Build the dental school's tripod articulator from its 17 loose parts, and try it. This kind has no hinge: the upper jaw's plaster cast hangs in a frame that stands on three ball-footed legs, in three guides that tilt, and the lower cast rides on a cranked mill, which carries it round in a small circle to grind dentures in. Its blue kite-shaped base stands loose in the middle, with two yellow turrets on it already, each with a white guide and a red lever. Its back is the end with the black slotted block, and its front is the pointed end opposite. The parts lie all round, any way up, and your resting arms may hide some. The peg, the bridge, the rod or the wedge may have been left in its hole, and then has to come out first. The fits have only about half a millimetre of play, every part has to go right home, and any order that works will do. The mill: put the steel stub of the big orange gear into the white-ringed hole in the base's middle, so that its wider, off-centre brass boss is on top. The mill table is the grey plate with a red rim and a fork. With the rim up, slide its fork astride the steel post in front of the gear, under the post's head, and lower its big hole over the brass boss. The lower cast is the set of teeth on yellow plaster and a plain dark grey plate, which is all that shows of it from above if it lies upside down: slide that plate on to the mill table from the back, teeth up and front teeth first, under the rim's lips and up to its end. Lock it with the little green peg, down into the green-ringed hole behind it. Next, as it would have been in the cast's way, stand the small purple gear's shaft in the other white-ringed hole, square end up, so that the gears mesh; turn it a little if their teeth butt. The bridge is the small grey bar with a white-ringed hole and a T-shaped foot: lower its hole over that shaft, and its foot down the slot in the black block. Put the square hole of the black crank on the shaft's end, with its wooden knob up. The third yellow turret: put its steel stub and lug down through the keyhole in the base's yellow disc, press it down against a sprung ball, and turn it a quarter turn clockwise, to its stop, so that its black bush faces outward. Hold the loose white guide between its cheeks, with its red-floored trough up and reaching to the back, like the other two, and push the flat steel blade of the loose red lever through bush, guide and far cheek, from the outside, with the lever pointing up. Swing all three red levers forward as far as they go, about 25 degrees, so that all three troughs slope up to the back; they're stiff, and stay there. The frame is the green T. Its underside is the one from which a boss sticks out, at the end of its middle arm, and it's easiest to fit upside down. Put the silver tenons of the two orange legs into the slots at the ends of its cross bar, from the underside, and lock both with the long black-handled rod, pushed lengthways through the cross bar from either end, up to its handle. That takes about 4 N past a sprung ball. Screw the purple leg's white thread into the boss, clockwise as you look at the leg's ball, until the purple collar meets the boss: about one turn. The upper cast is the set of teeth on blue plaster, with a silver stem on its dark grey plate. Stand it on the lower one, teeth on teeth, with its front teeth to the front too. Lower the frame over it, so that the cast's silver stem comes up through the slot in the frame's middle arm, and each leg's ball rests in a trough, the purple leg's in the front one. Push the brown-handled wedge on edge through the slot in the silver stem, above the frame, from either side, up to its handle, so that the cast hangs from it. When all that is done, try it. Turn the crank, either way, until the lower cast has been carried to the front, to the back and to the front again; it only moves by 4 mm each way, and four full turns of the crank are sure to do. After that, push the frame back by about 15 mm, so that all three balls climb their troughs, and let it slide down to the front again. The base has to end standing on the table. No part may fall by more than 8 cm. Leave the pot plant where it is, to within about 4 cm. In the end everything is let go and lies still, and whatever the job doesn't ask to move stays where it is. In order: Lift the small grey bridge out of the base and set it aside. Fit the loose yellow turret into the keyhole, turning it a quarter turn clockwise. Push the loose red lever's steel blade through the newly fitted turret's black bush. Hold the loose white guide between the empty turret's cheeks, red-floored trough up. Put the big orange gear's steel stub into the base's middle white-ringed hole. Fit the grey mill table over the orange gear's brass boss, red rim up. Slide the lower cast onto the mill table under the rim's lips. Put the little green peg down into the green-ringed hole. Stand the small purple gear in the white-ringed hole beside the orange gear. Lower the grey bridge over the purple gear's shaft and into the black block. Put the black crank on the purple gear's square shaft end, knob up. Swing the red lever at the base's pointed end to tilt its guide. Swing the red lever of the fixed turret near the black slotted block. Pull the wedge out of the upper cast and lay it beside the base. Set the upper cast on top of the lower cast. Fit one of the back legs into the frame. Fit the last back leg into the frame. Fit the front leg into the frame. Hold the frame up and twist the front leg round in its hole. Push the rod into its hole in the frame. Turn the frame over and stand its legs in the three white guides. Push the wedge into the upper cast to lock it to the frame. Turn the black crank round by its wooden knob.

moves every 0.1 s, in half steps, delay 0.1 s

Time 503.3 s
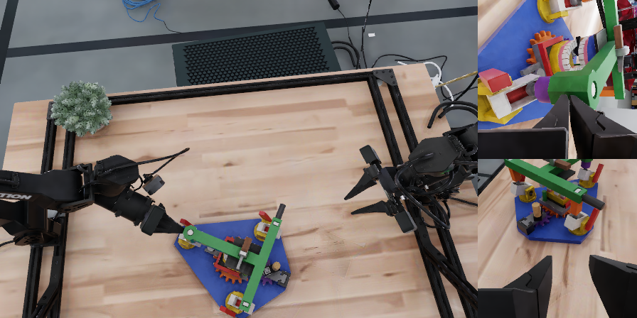C566 R552685302420555474469500595028 L467697294581549468536415460000

L504498500
hold
hold
hold
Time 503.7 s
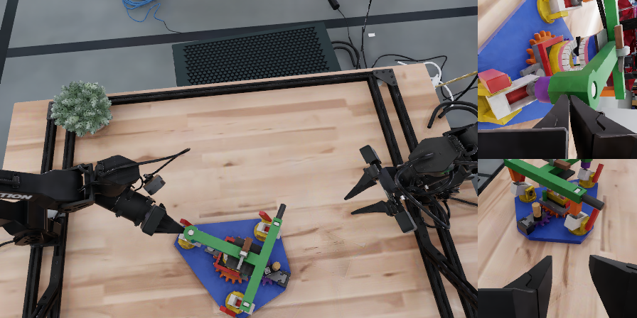C566 R552685302420555474469500595028 L467697294581549468536415460000

L498498500
L496500502
L491504505
L487506507
L483508508
L483508508
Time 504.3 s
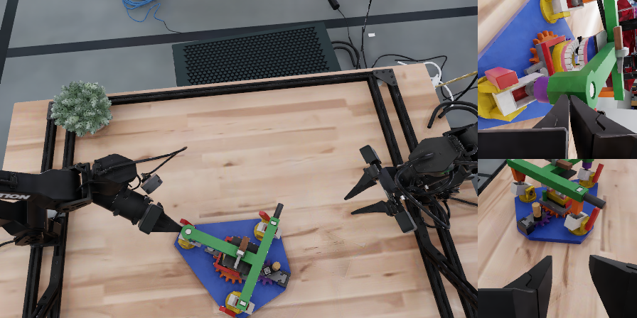C566 R552685302420555474469500595028 L465697295581549468535415461000

L485506507
L488504503
L490502503
L491502505
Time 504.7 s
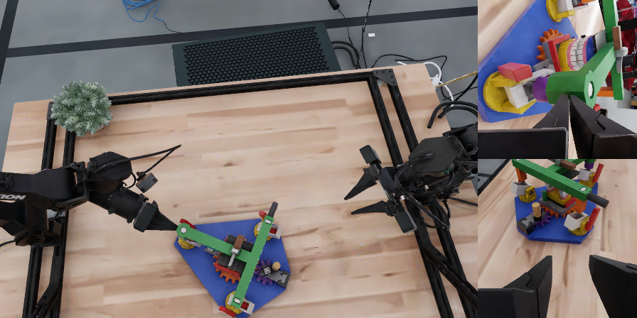C566 R552685302420555474469500595028 L462698296581549468535415461000

L491502505
L494502501
L494502501
L492500503
